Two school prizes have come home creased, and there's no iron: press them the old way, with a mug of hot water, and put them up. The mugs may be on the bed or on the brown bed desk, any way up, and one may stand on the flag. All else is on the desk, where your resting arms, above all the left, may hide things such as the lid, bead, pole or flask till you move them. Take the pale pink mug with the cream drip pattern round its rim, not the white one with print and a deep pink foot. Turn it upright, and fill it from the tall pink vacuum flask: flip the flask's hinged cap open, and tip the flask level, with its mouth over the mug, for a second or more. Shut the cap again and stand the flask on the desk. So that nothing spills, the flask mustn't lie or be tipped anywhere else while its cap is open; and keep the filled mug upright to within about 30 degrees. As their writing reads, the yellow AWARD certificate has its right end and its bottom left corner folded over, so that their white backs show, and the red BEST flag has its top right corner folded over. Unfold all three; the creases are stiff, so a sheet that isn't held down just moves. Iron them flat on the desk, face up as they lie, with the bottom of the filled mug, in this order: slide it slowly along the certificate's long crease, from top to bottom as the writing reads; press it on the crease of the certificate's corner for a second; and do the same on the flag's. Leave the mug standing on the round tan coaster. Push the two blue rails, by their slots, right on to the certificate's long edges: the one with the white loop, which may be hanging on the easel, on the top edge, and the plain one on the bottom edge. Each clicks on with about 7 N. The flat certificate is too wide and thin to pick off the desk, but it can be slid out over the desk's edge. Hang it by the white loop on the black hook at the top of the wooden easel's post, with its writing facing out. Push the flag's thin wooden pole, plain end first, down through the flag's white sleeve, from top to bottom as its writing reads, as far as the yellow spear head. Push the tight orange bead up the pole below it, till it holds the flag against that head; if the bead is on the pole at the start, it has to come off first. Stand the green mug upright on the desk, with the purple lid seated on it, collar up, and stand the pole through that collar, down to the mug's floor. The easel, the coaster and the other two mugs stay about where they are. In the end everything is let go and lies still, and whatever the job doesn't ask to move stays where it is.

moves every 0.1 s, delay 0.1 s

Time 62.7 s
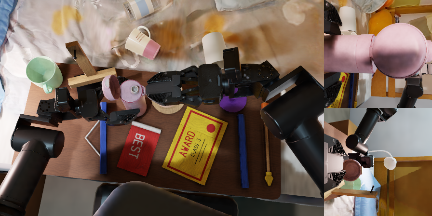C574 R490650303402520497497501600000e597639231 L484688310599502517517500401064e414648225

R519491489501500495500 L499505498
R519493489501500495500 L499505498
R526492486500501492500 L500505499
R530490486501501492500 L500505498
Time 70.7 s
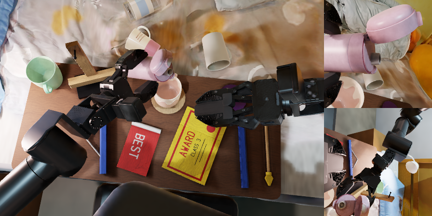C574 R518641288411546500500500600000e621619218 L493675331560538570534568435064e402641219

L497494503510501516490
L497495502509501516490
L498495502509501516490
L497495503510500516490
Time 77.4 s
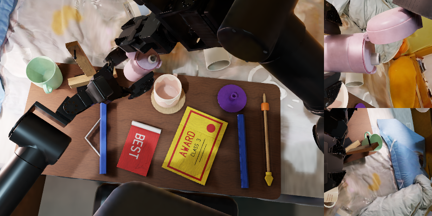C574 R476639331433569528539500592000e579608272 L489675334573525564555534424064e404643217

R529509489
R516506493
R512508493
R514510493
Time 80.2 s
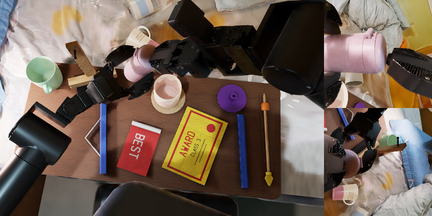C574 R493650324434569529539499592000e599610261 L489675333573525563555533423064e404643217

R497506501
R498505501
R500500500 L502498500
R500500500 L503497500
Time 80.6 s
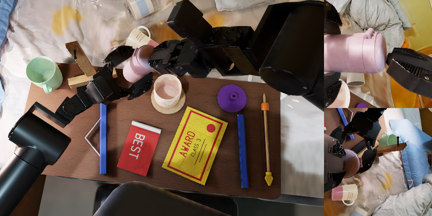C574 R493651325433569529539499592000e598611261 L489676334573526564555533423064e404643217

L502497500
L502497500
R513495496500498499514 L502497500
R526489491500497498506 L502497500
R524488494501498498505
R509506502500495498506 L494502492499496497490
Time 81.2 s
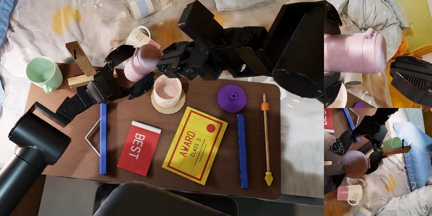C574 R499650322434571526537500593006e602608259 L490674333573525563555534423064e404643216

R501525507499492496508 L490502483498491494490
R501535508499492495506 L489504477497490493490
R499534508499491495512 L489504477497490493490
R500535509499491495510 L487503478498489493490
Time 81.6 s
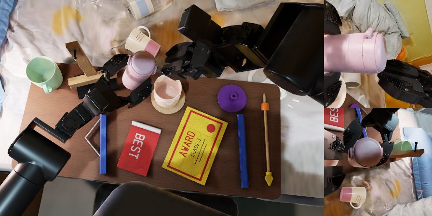C574 R500660324436574518526498597013e602606260 L486674327567520571566527430064e404642207

R500534509499492495507 L488502477498489493490
R501535509498492495512 L488503476497490493490
R500535510499491495510 L487503476498490493490
R501535510499492494508e479509508 L487503477498489493490
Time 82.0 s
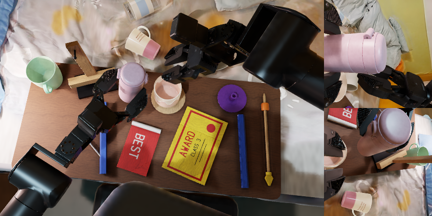C574 R500672326439578509514499599023e597607264 L482674320559516579577519439064e405641195

R501520506499496497500e487507504 L483504474497489493490
R499505502 L478503472497488492490
R501499502 L479504476498490494490
R500498502 L477505478498493495490
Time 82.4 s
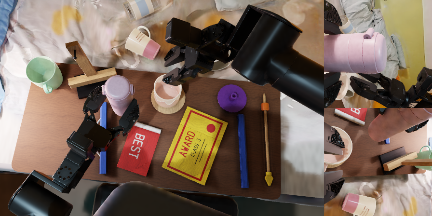C574 R500681328442581504507500600030e592609266 L473673310546512588588507453064e409636181

R500498502 L471504479498493495490
R500498502 L467506478497492496490
R500498502 L480506485498495498490
R500498502 L478505489
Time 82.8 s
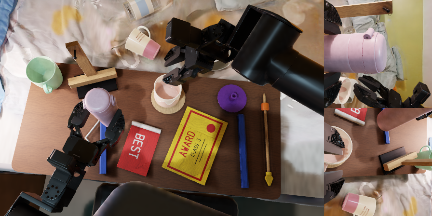C574 R500681328442581504507500600030e592609266 L463674302538511592592500462064e409630173

R500499502 L470504489
L463506487499499500490
L476506491e498491493
L476505492e498492495
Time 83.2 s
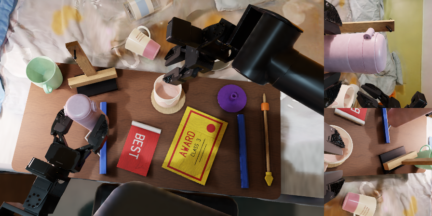C574 R500681328442581504507500600030e592609266 L452674299536511593593499464064e406625170

L470504491
L463506490
L476505492
L476504492
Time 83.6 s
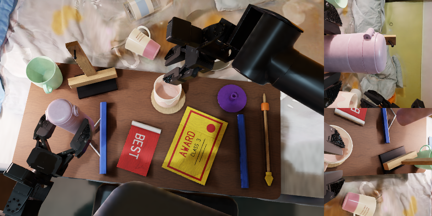C574 R500681329442581504507500600030e592609266 L440675296536511593593498464064e404622169

L470504490
L462505490
L476504493
L476504493
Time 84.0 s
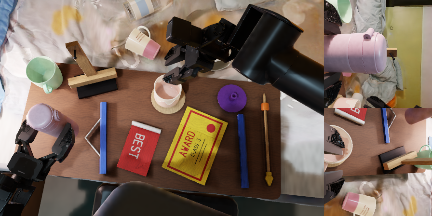C574 R500681329442581504507500600030e592609266 L429676293536511593593498464064e401619169

L470504490
L462505489
L476504493
L476504493
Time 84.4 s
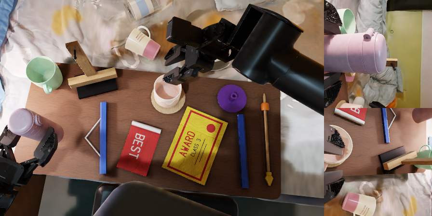C574 R500681329442581504507500600030e592609266 L418677291536511593593498464064e399617169

L471503491
L466504491
L476504493
L484510496e503506502
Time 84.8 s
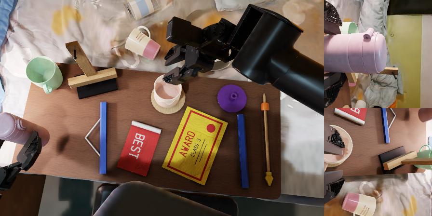C574 R500681329442581504507500600030e592609266 L407677288536511593593498464064e397616170

L489514497
L490513498
L494509499
L497509499
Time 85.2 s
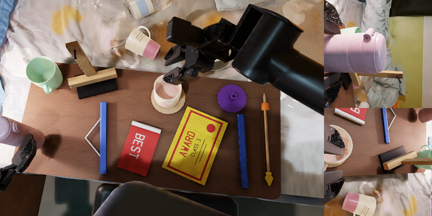C574 R500681329442581504507500600030e592609266 L403682287536511593593499464064e398619172

L499509499
L500510499
L500509499
L500509499
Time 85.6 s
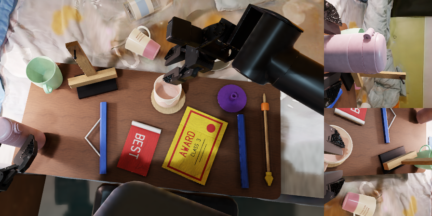C574 R500681329442581504507500600030e592609266 L402684287536511593593499464064e399621173

L500508499
L500505499499500501519
L499502499499500501519
L499502499500500500517
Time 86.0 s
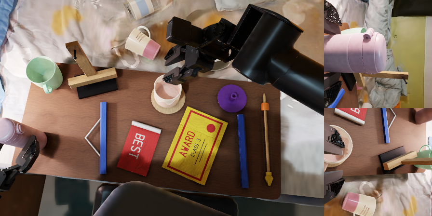C574 R500681329442581504507500600030e592609266 L403686287536511593593499464065e400623174

L499503499499500500509
L499504499
L500504498
L499504498
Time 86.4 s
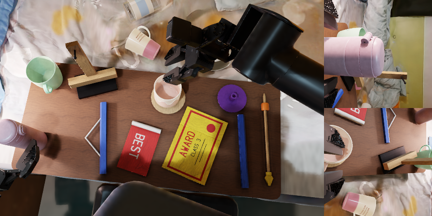C574 R500681329442581504507500600030e592609266 L403686287536510593593499464082e400623174

L499504498
L499504498
L499504498
L499504498
L499503499
L500502499
hold
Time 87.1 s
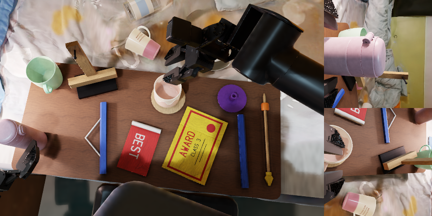C574 R500681329442581504507500600030e592609266 L403686287536511593593499464082e400623174

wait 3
R499511499500499499500
R499522498
R499528496
R500528497
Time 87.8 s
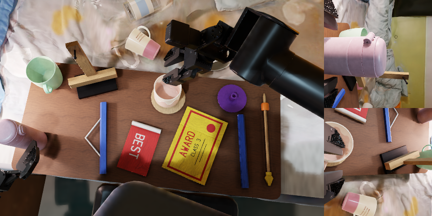C574 R500686329442581504506499600030e590610266 L402687287536512593593499464082e400623174

R500516498499499500470
R500507498499499500470
R500502499500500500479
hold
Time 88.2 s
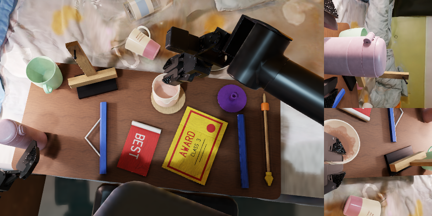C574 R500691329442581503505500600006e589613266 L402687287536512593593499464082e400623174

hold
hold
R504490492 L495499486
R509478484500501500496 L490497472
R508476487 L489499471
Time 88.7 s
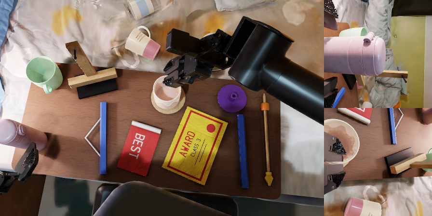C574 R500690327442582503505500600005e590612265 L402686285537511592593499463082e400622173

R509485482501501501496 L490499473
R515496473501503500496 L490497473
R519502468 L489498471
R509500478 L493499482
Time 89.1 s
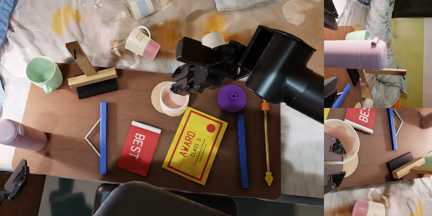C574 R507685318443582506510499600005e601611259 L397685273537511592593499463082e401619169

R507501483500501501496e512507486 L496500493
R510503482e513508483 L499499499
R511505480499502500496
R508503485
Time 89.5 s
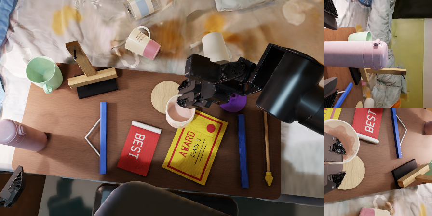C574 R511686309443582507511499599005e607612253 L396685270536512592593499464082e402618167

R505501489
R503505494
R500506497
R500508499
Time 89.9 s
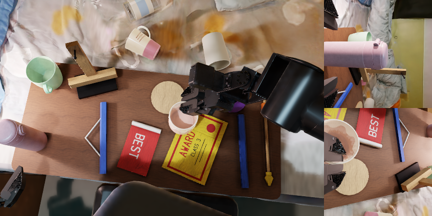C574 R513687306443582507512499599005e610613250 L396685269536512592593499464082e402618167

R501508500
R501508500
R499508499
R499506499
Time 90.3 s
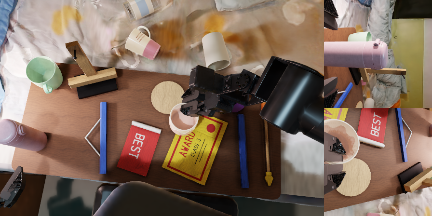C574 R513690306443582507512499599005e609613249 L396685269536512592593499464082e402618167

R499502499
hold
hold
hold
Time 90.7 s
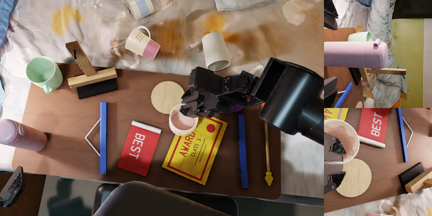C574 R513691305443582507512499599005e609614249 L396685269536512592593499464082e402618167

hold
R499502500
R499502500
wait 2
R500506500
R500506500
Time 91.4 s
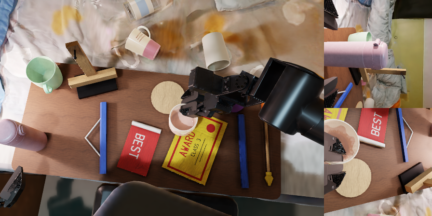C574 R513691306443582507512499599005e609614249 L396685269536512593593499464082e402618167

R505505498
R509503496
R512503494
R513503494
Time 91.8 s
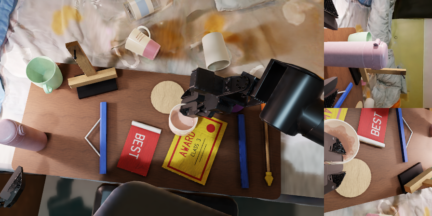C574 R513692306442581508511499599006e609614248 L396685269536512593593499464082e402618167

R513504494
R513505494
R513505494
R513505493
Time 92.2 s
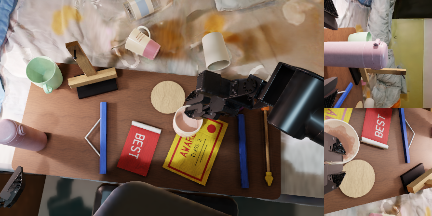C574 R517692304442581508511498599006e612613246 L396685269536512593593499464082e402618167

R514505493
R514505493
R513505493
R513505493
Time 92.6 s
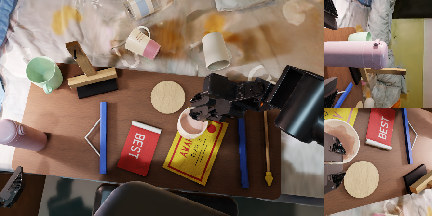C574 R520692303442581508511498599006e615612243 L396685269536512593593499464082e402618167

R514505493499501499496
R514505493
R514505493
R514505493
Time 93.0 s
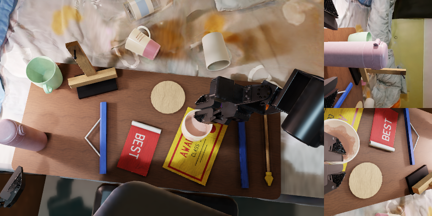C574 R524692301441580509512498599006e617610240 L396685269536512593593499464082e402618167

R514506493
R514506493
R515506493
R515506493
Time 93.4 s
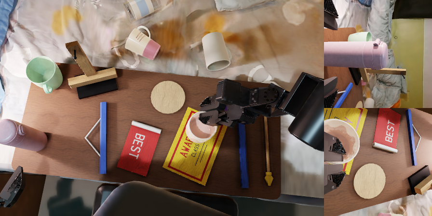C574 R527692300441580509512498599006e619609238 L396685269536512593593499464082e402618167

R515506493
R515505492
R515505492
R514506493
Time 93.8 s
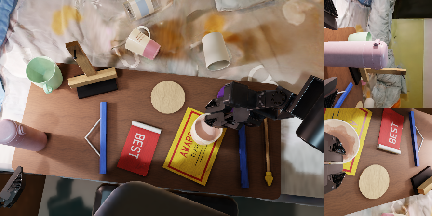C574 R531692298441581509512498599006e621608235 L396685269536512593593499464082e402618167

R513506493
R514506493
R515505492
R516504492
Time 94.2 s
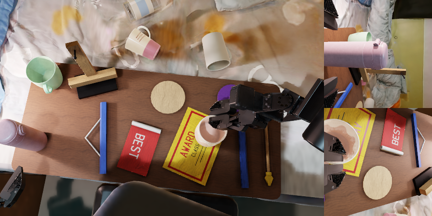C574 R534692297441580509512498599006e623606233 L396685269536512593593499464082e402618167

R515504492
R513505493
R512505494
R512506494e503501491
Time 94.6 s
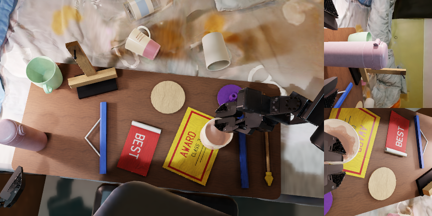C574 R538692295441581509512498599006e625605230 L396685269536512593593499464082e402618167

R511506494e503502492
R512505494
R514505493
R512504494
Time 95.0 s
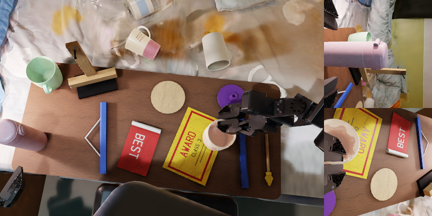C574 R540692294441580509512498599006e626605228 L396685269536512593593499464082e402618167

R509504496
R506504497
R505504497
R505504497
R500500500500500500496
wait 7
R503501499
R506501498
